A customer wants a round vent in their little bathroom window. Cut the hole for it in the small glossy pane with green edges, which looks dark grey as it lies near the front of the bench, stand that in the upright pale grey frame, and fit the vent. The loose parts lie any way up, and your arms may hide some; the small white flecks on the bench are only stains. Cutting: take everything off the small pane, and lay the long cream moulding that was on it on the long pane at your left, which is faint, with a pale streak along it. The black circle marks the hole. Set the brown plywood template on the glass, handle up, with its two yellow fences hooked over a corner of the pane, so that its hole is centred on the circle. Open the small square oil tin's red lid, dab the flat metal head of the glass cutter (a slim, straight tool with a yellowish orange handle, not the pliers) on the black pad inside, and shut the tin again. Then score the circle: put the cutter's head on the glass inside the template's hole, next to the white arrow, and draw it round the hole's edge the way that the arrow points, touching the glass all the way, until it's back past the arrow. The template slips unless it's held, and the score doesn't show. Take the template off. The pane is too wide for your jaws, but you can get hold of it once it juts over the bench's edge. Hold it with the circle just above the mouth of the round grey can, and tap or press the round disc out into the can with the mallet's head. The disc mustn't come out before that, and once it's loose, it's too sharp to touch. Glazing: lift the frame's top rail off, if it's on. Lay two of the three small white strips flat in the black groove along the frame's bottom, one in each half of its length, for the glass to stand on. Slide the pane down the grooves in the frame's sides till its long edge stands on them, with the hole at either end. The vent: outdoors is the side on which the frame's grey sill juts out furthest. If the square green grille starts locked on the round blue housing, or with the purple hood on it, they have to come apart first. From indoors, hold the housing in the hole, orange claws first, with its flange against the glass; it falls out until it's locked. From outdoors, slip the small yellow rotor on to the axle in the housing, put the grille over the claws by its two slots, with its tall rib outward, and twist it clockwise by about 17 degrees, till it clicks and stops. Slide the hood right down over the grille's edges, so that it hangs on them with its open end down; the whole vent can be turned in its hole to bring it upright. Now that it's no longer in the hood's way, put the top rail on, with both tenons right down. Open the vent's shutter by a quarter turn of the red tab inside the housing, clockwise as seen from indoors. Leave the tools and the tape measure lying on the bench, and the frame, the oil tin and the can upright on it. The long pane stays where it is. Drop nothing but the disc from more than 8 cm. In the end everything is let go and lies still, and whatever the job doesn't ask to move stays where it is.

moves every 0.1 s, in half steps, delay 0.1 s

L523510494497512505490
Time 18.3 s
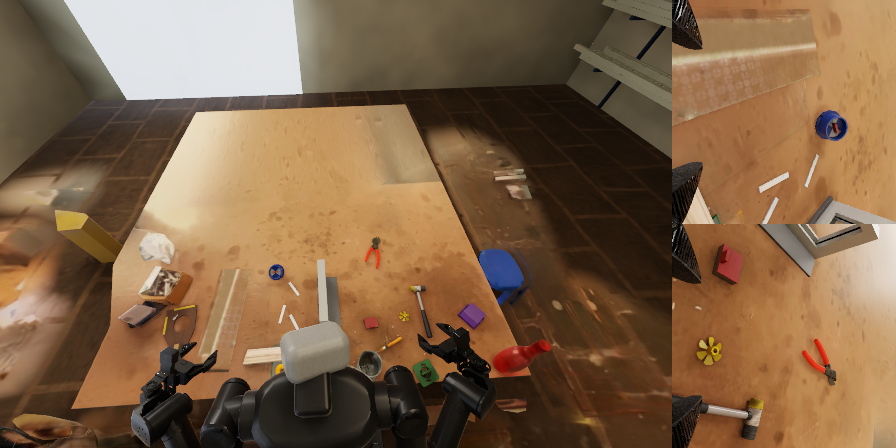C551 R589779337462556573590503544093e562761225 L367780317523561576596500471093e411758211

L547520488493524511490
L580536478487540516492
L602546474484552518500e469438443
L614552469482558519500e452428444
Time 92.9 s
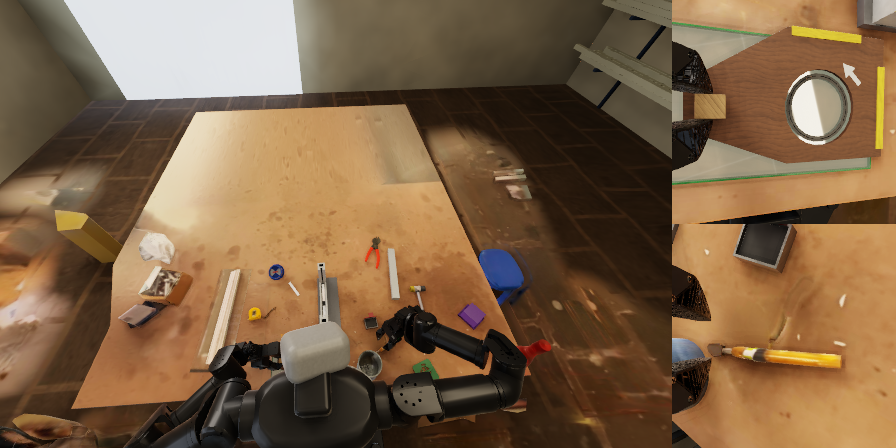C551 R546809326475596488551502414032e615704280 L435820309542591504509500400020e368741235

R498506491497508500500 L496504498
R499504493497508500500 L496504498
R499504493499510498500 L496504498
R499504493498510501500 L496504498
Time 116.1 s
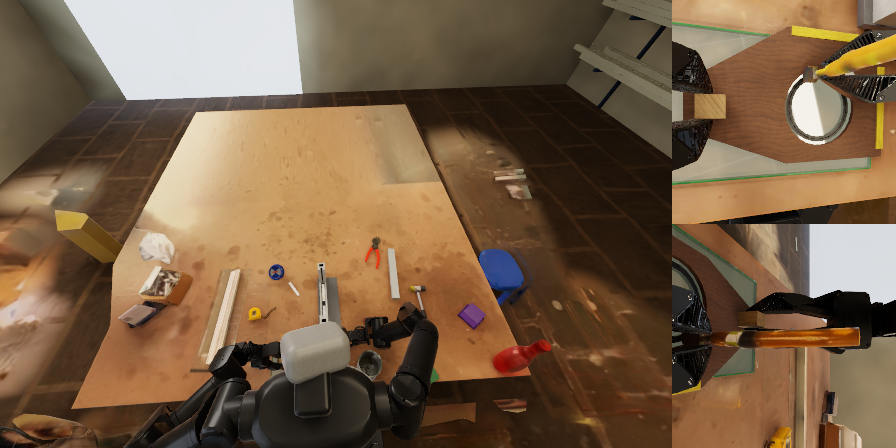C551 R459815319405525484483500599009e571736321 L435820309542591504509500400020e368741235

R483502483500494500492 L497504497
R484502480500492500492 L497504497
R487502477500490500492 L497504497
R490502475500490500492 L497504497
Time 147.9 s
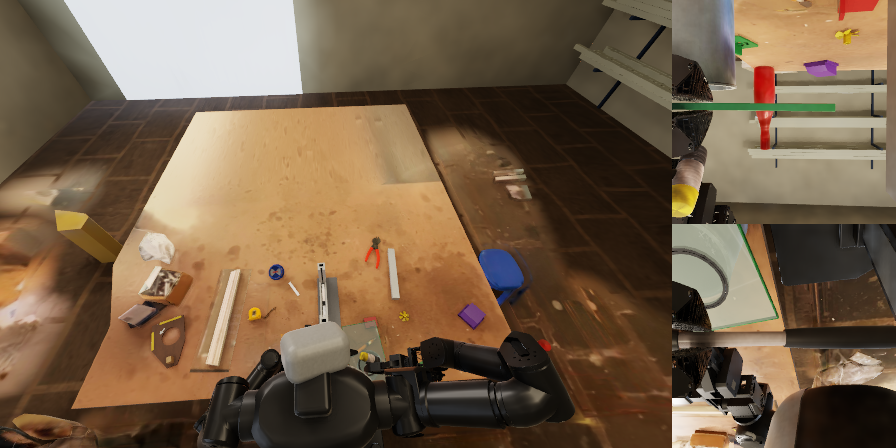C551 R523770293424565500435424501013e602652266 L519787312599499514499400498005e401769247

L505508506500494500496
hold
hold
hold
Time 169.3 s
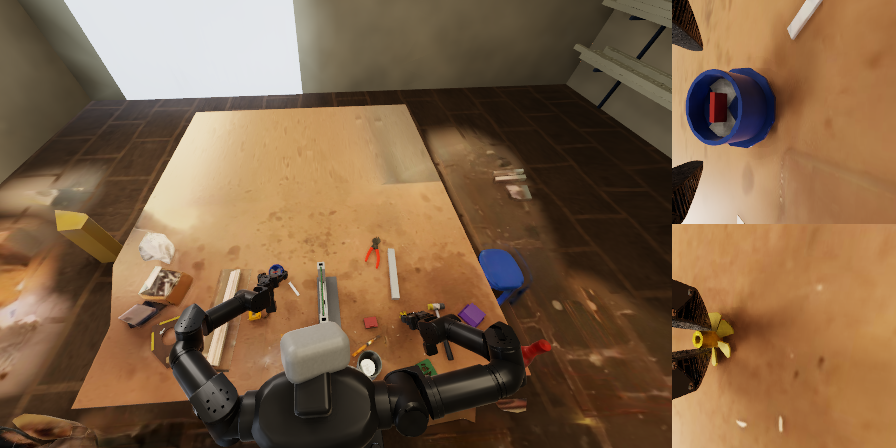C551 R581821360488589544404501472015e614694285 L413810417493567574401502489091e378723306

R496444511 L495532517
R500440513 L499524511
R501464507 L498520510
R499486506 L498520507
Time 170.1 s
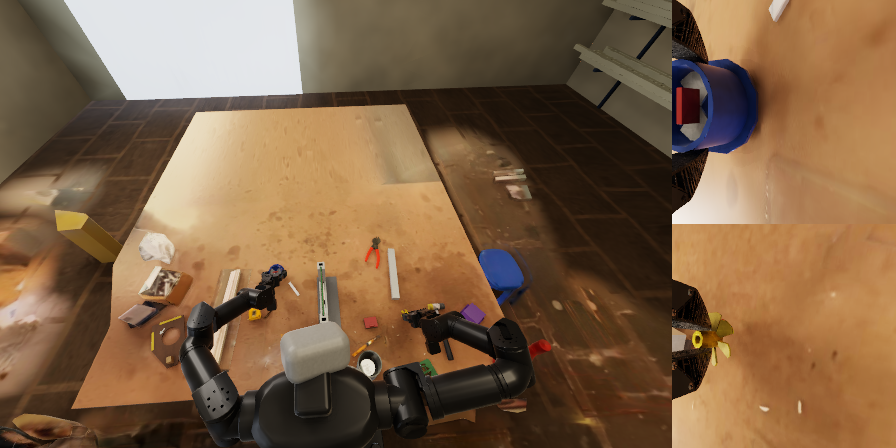C551 R580812361487588545404501472015e614687284 L413816421493567574401501490070e383726309

R499496506 L500502497500500500488
R500498503 L500502497500500500488
hold
hold
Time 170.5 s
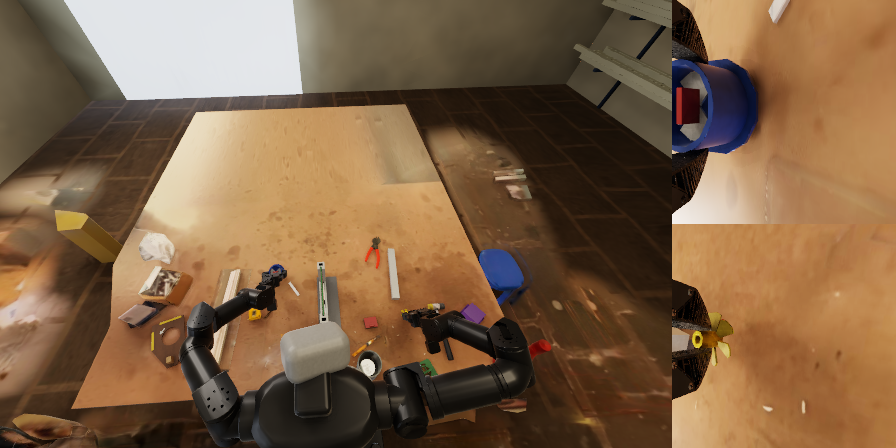C551 R580811362487588546404501472015e614688284 L413816421493567574401501490070e382725309

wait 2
R478496508497500513490 L499482498
R454494514496500524490 L499460498
R446490523499502527490 L513442497490494488490
R444492520499502527490 L528436493483488475490
R442490521497502528490 L541446490477482465490
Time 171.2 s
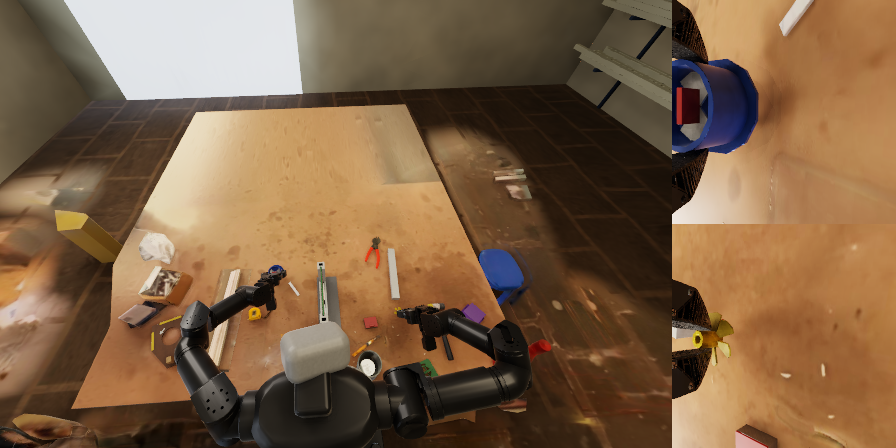C551 R570810365471585544406483472015e614691284 L415809418495574567402508485070e380722308

R442490521497502528490 L545470482472476459490
R419488530497500541490 L545478482469476458490
R392488531493500555490 L549480481469478458490
R386494531491500556490 L547478485470476457490
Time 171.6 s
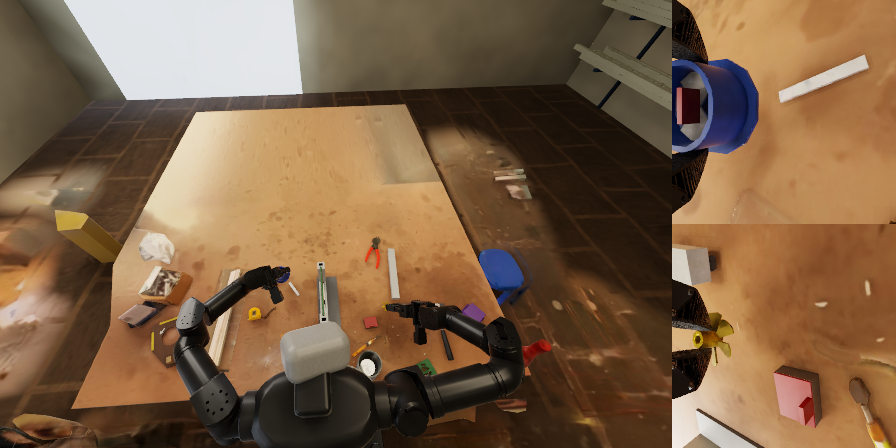C551 R551805372446572542416453473015e611695291 L425806411511588547412530463070e381720310

R386496528491500556490 L547482482468476457490e518516509
R385496526491498556490 L546488478466476458490e522522508
R385494529491498556490 L549488478468474457490
R383494531491500556490 L548486477468476457490
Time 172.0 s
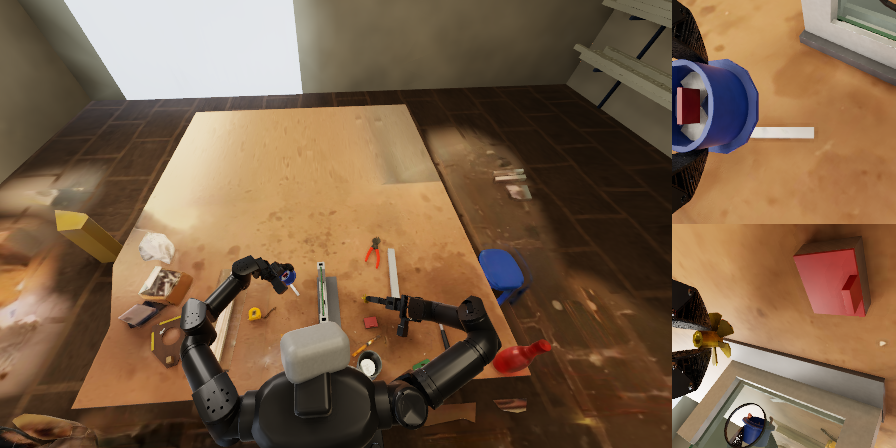C551 R526801379419544539445420476015e601702309 L435804405532591528433542439070e385723312

R383494533494500556490 L547488475468476457490
R382494532493500558490 L547490475468474457490
R382492532493500558490 L548490474468476457490
R396496525494500546490 L547492475466476458490
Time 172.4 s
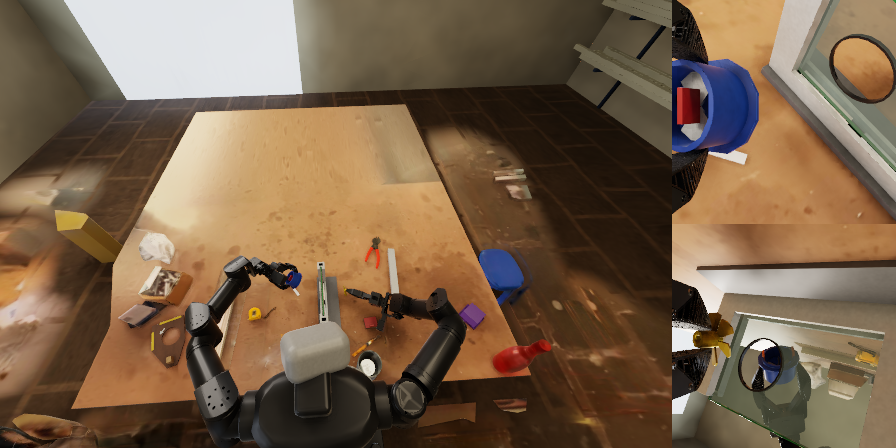C551 R502797387408508537484403480015e585717321 L445802399557581513460542418070e388727312

R411498521495500538490 L547490475465476457490
R440500512498502520490 L548490474466476455490
R460504502 L548492474466474458490
R484502500 L549492471466476458490
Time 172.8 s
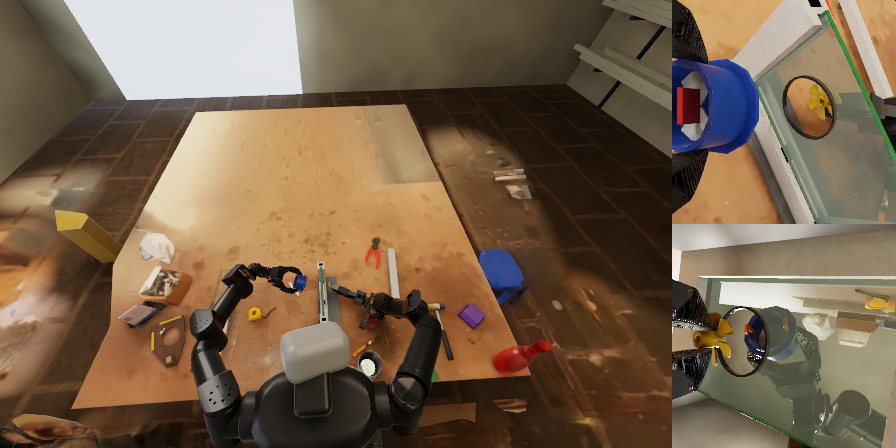C551 R488797389408494538499402482015e573728325 L454800393578562507488526404070e390735309

R493498498 L549488471466478455490e503550466
L545490473466478458490e509550467
L551486477469480458490
L547488488483500475490
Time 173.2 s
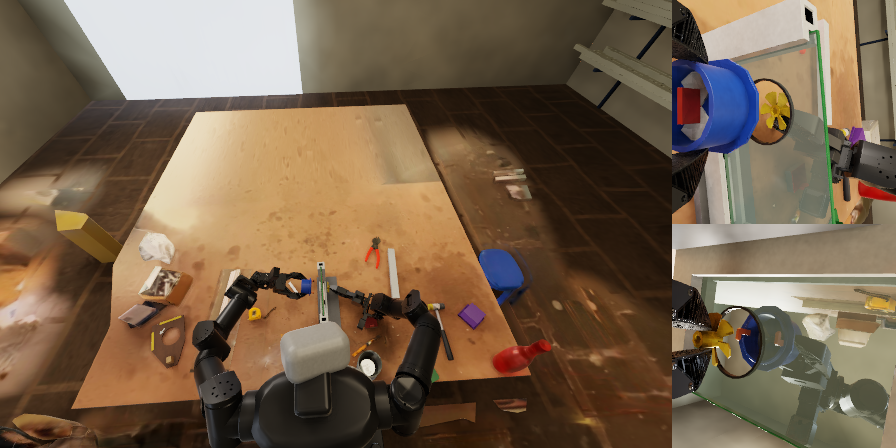C551 R487797389408493538500402482015e573728325 L464798387592538508508502400070e392742305

L542496497492516491490
L527488511499510496490
L510490512
L497496505
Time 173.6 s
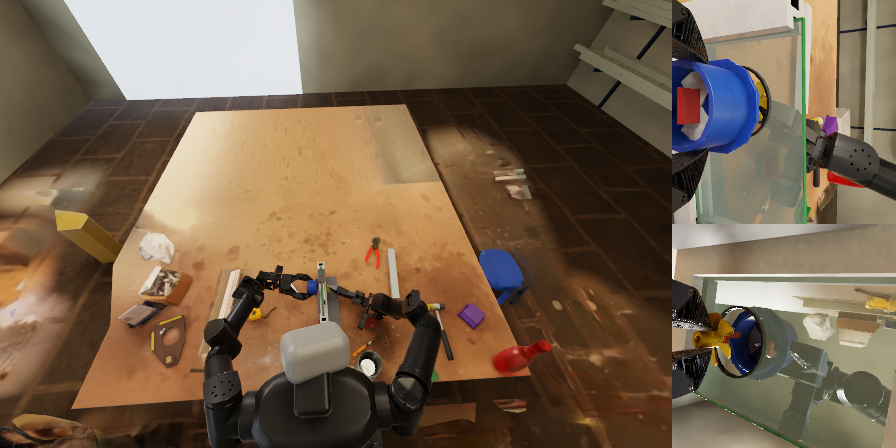C551 R487797389408493538500402482015e573728325 L469798386594534500501498400070e399744308

L501494504
L501494504
L501494504
L500496503
hold
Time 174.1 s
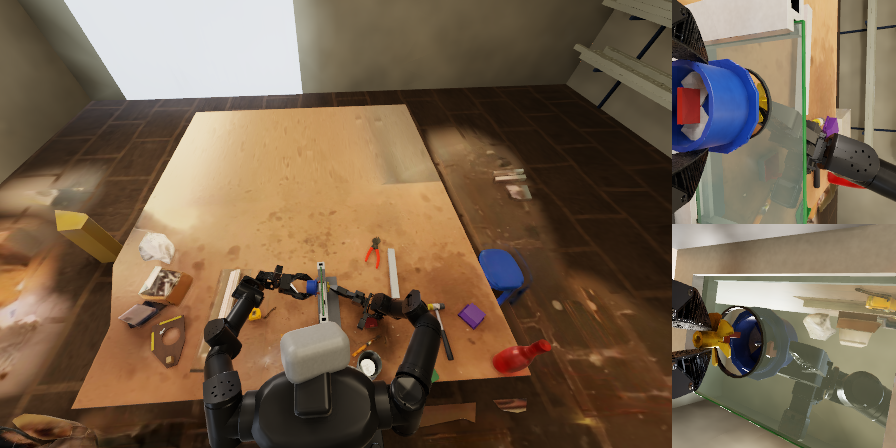C551 R487796389408493538500402482015e573728325 L469797387594534500501499400070e399744308

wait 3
L504502499504502499490
L507506499507502499490
L512506498
L514506499
L513506500
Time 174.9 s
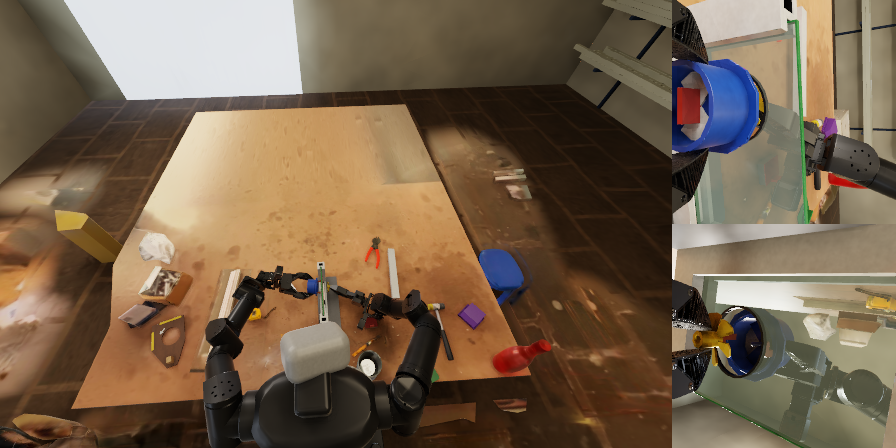C551 R487796389408493538500402482015e573728325 L471797388594533501500502400070e400744308

L508506501
L507504502498498501490
L511502501498496501490
L510502497500492500490
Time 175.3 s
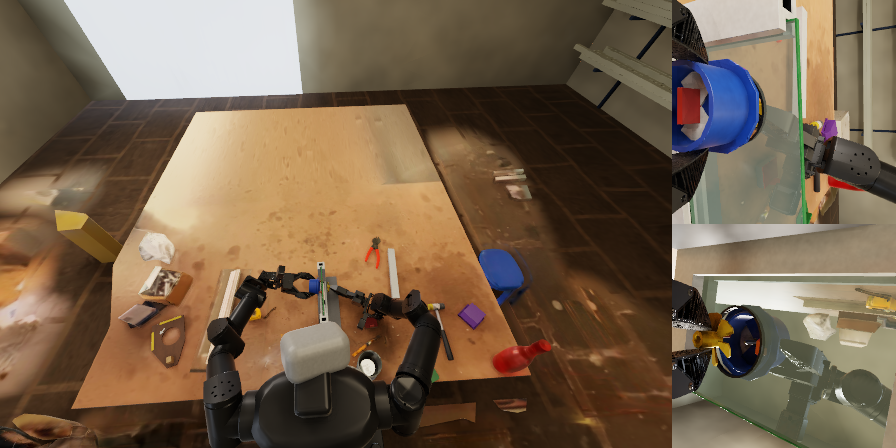C551 R487796389408493538500402482015e573728325 L473798388594534502502501400070e400745308

L509502495500490500490
L509502492500490500490
L512502493500490500490
L512504493
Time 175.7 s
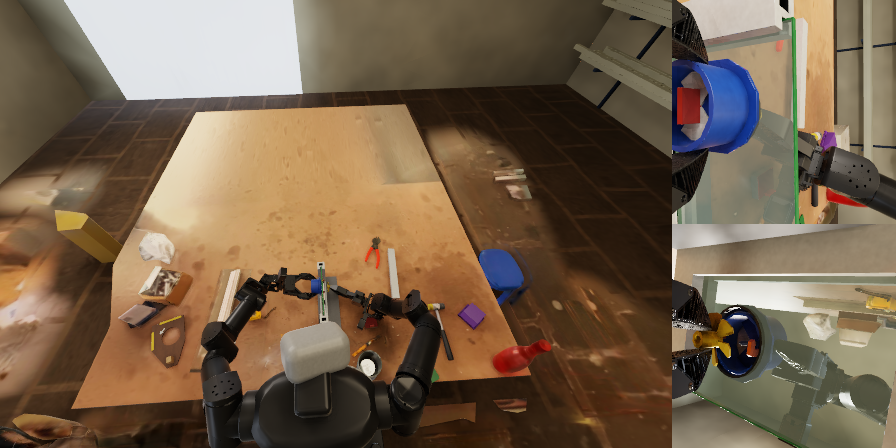C551 R487797389408493538500402482015e573728325 L475797388594533510510502400070e395746304

L513504494
L512504496
L509504495
L508504494
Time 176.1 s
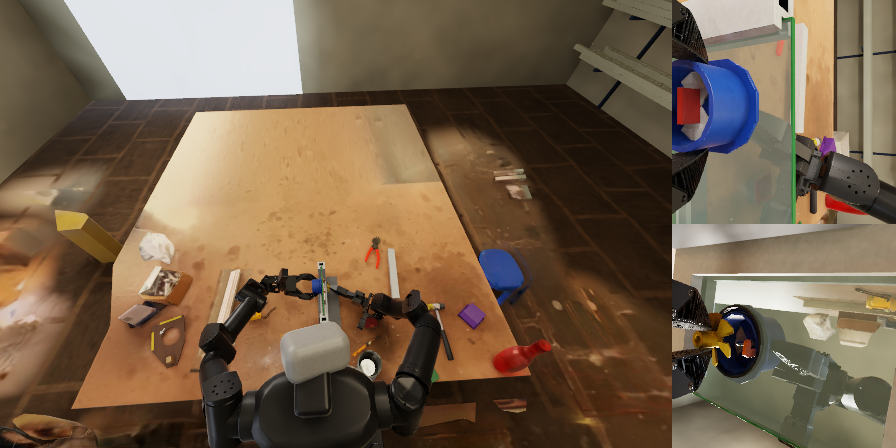C551 R487797389408493538500402482015e573728325 L476797388594533511511502401070e394746303

L508504494
L508504494
L508504494
L506504495
L506504495
L503502495
hold
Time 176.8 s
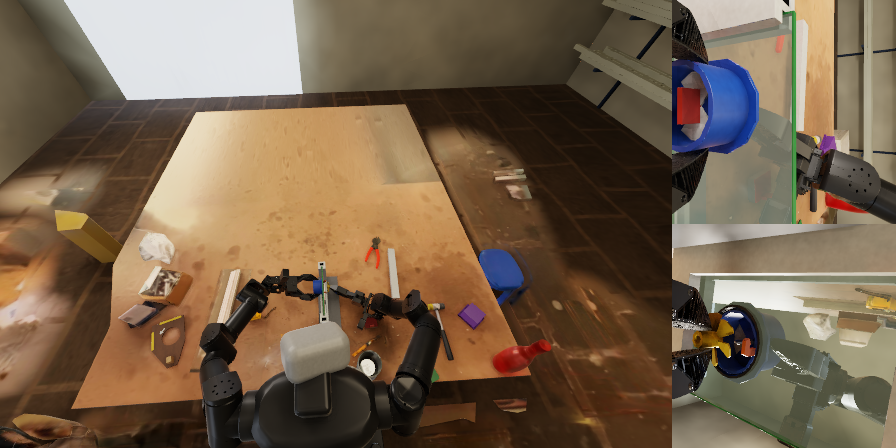C551 R487797389408493538500402482015e573728325 L477798387594534510510502401070e395746303

L496500501
L497500503
L497500503
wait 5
L501500502
L503500503
L504502502500502500490
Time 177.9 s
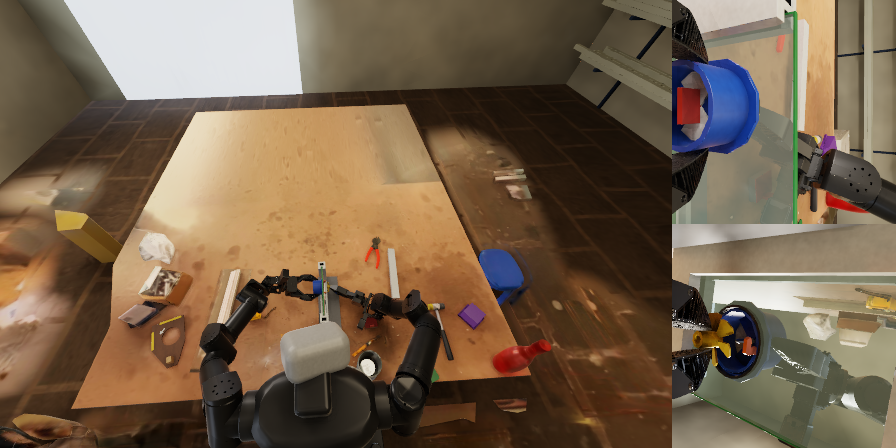C551 R487797389408493538500402482015e573728325 L477798387594534510510502401070e395746303

hold
L501500502
L503500500
L503498500
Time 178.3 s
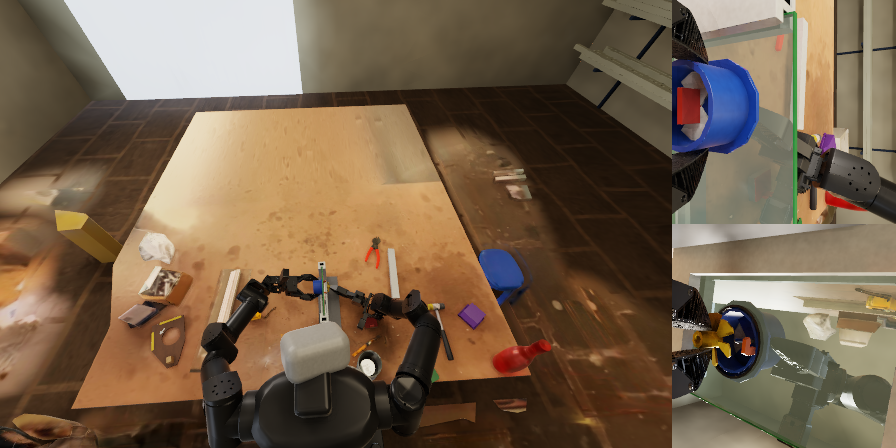C551 R487797389408493538500402482015e573728325 L477798388594533509509501400070e396746304

L503496500
L503496500
L503494500
L503496500
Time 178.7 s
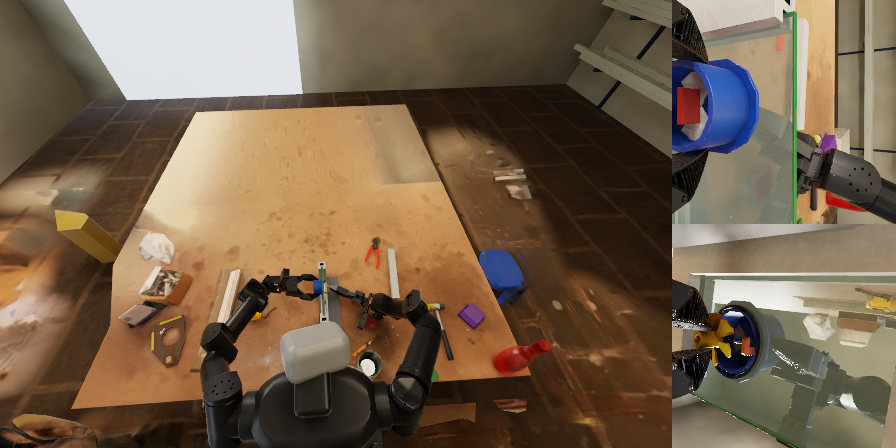C551 R487797389408493538500402482015e573728325 L477798388594534509509501400070e395746304

L503498500
L503498500
L503500500
L504500499
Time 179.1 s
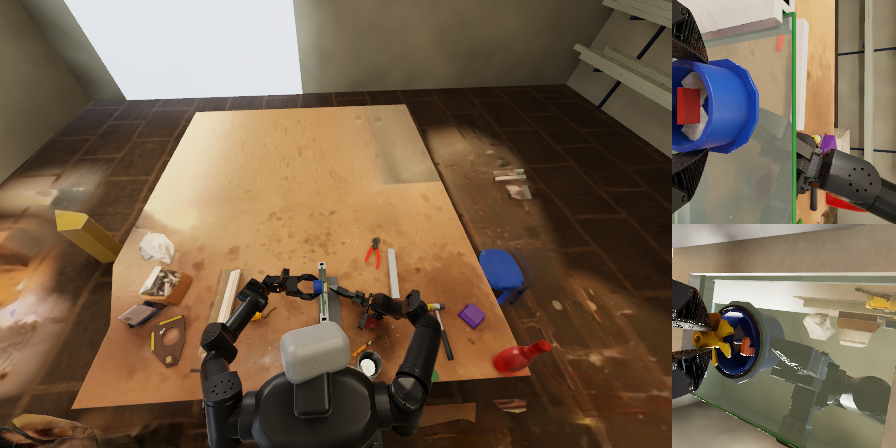C551 R487797389408493538500402482015e573728325 L477798388594534509509501400070e395746304

L504498499
L503498500
L503500500
hold
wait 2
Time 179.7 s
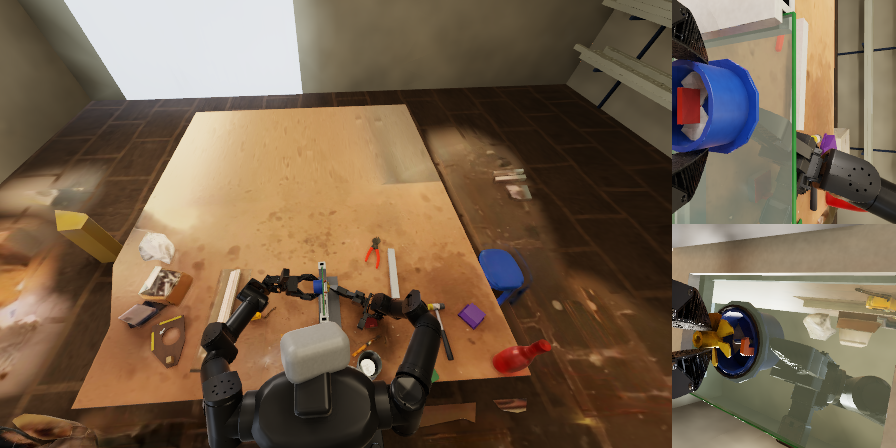C551 R487797389408493538500402482015e572729325 L477798388594534509509502400070e396746304

R488500502498496501490
R480498504500494503490
R476496502
R477498500
R480500498
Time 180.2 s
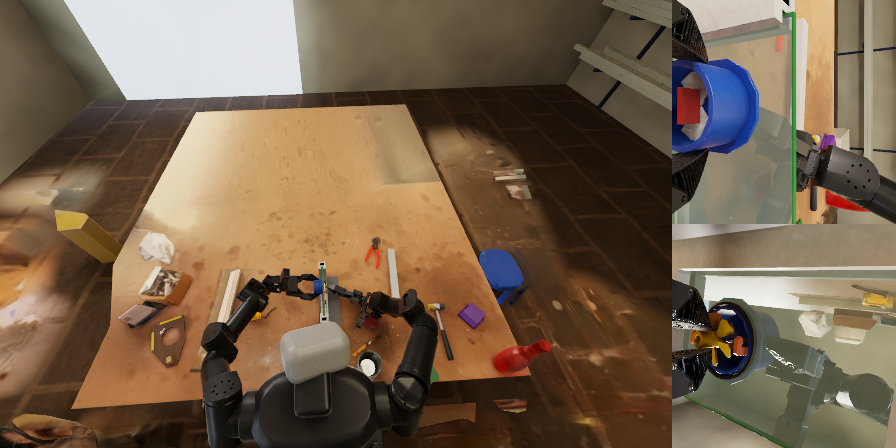C551 R483796389407493536501402482015e570729326 L477798388594534509509502400070e396746304

R482498497
R485500497
R483500498
R480500498
